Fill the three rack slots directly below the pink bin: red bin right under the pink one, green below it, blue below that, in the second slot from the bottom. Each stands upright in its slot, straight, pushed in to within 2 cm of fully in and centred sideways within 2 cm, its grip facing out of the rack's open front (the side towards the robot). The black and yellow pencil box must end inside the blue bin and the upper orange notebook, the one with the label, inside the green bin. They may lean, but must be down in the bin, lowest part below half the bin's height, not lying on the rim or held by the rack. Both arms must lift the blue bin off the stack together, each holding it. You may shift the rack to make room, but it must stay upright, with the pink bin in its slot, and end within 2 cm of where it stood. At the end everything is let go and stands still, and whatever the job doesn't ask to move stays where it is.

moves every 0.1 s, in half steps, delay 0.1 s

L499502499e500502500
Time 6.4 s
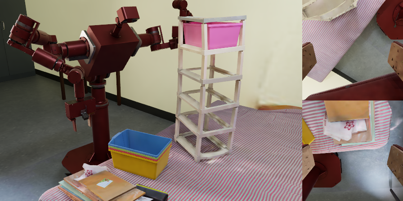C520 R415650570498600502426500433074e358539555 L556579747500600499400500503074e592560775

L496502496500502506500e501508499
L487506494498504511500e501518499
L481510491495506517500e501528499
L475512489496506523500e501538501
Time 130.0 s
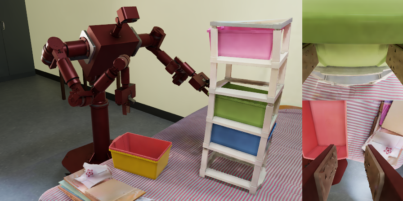C520 R468644602500600500455500410026e418621598 L594628632568560457446500416070e564615725

L522500485
L516498491
L497498503
L484500509
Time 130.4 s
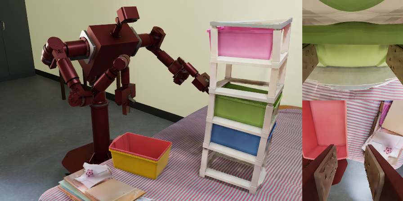C520 R468644602500600500455500410026e418621598 L597627630568560457446500416070e565614724

L482500511
L482500511
L486500509
L474476517500500503460
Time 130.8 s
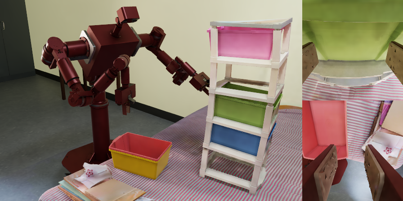C520 R468644602500600500455500410026e418621598 L594627632568560457446500416070e564615725

L460452526499500501460
L474468514500500500484
L493492502
hold
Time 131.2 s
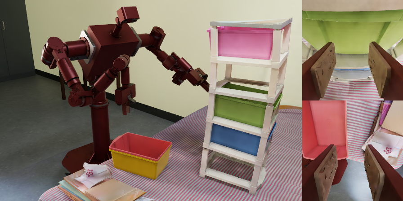C520 R468644602500600500455500410026e418621598 L589622636568560457447500415032e563614723

hold
hold
L484520497502500504500e494506497
L441574485508502515500e477518490
L383642478516506530500e452532481
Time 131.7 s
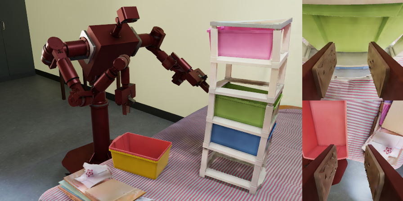C520 R468644602500600500455500410026e418621598 L586625635566563458447499415031e561615722

L327690487521506543500e432542477
L281714510528502549500e415548475
L243720541535498553500e395548473
L229700571538492550500e387544476
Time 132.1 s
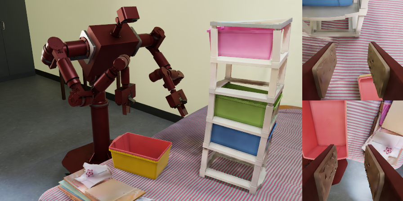C520 R468644602500600500455500410026e418621598 L546667635540587471446497416031e547624718

L232668598541490545500e386538483
L255626608539488538500e392528489
L292588603533488529500e406520494
L346552585525490520500e428512497
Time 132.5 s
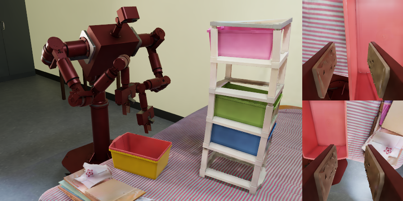C520 R468644602500600500455500410026e418621598 L493699655512599500454505411031e525631714

L409526553516494512500e455506500
L466510520507498504500e482502500
L495502503
hold
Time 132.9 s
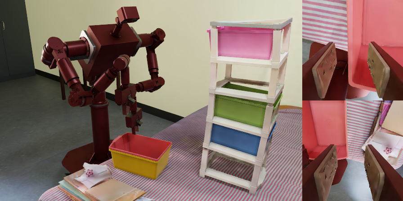C520 R468644602500600500455500410026e418621598 L476705664505599510457511410031e516632714

hold
hold
R503512500e496506504
R511544502503502500500e487522515
R520586505504504498500e475538528
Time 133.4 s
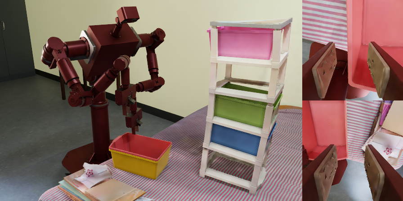C520 R469646602500600500455500411026e417622599 L476705664505599510457511410031e516632714

R522620509e462550539
R515646513503502500500e456556549
R501656517e451556555
R488652522499500501500e451550555
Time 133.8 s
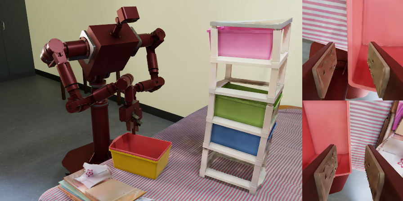C520 R473673603501600502454502411026e409632607 L476705664505599510457511410031e516632714

R480640525496498502500e453542552
R480604522497496503500e464530540
R484566515e477518525
R490524508e488508511
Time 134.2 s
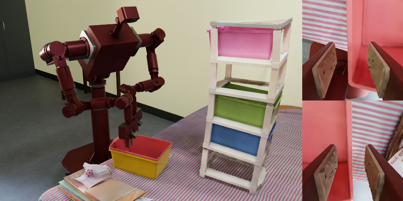C520 R469699608499600501455500411026e401640617 L476705664505599510457511410031e516632714

R499504501
hold
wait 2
R500508500 L499512501
R500516500 L499524501
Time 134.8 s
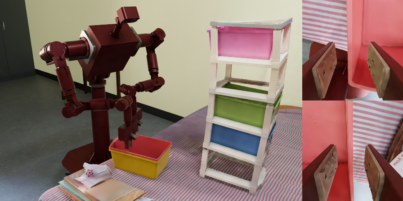C520 R469701608499600500455500411026e400641618 L476705664505599510457511410031e516632714

R500520500 L501528501
R500520500 L501526501
R501520501 L501528501e508498497
R500512503 L500518503e512494495
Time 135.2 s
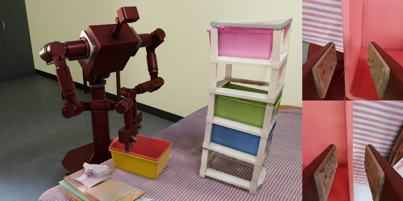C520 R469705608499600500455500411026e400641618 L476712664505599510457511410031e515633714

R499512501 L503518500
R500516500 L501524501
R500518500 L501528501
R500518500 L501528501
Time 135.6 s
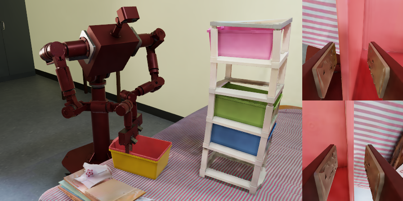C520 R469708608499600500455500411026e399641619 L476715665505599510457511410031e516632714

R500520500 L501528501
R500512500 L499516501e507496495
R501502501500498500474 L499504501499500501479e511494494
R501498501500498500474 L503498497499502501479
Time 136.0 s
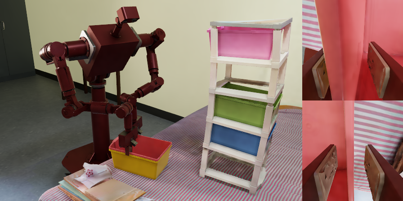C520 R469711608499600500456500410017e399641619 L476720665505599510457511410024e515633714

R500498500500500500494 L503496500500500500493
R500496500500500500494 L500496500500500500493
R504486498500500500494 L504486498500500500493
R508476497 L508476497
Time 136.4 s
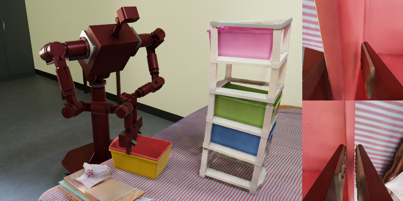C520 R469710608499600500456500410008e399641619 L476719665504599510457511411017e517632713

R510460495 L510460495
R507446495 L510448495e529482483
R504440498 L507442493488500505484e551492503
R501440499 L502440491475500510490
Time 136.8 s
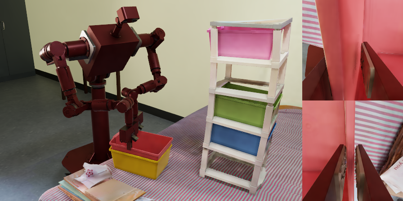C520 R470701607499600500456500410008e402640617 L477710664503600508457509410016e522631713

R500442500 L501442496474500511486
R501440501 L503440494474500511488
R501440501 L500440494474500514490
R500438500e513486479 L500440494474500514492
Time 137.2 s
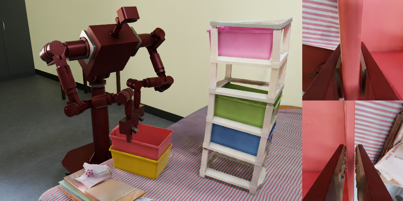C520 R471688607499600500456500410008e404638615 L477696663494599489457488411008e533632720

R500440500e514486478 L500440494472500513493
R501440501 L498438493472500513492
R501444501500500500519 L501444496486500506492
R500444500500500500519 L501446499
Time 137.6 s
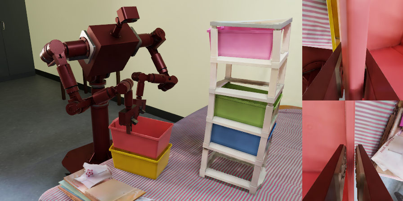C520 R471675608499600500456500410014e408635612 L477684662485595471459468415009e540634728

R500458497500500500506 L501464499
R500468497 L499480499
R498472496 L500486500e490506502
R498472496 L500486500e489508503
